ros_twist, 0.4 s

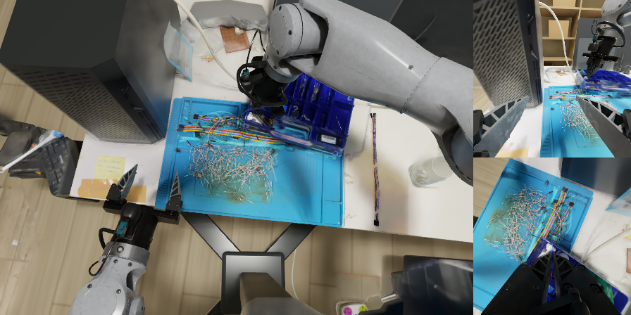R 472 46 93, -8 26 -96, 95 30 0, 1. L 298 250 135, 95 -14 -27, -14 -99 1, 83. Camera 167 90 743, 27 -1 -96, 2 -100 1

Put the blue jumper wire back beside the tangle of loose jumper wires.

right_twist: {linear: {x: 0.002, y: 0.007, z: 0.024}, angular: {x: 0.00, y: 0.00, z: 0.00}}
right_gripper: {position: 0.000}
left_twist: {linear: {x: 0.000, y: 0.000, z: 0.000}, angular: {x: 0.00, y: 0.00, z: 0.00}}
left_gripper: {position: 0.083}
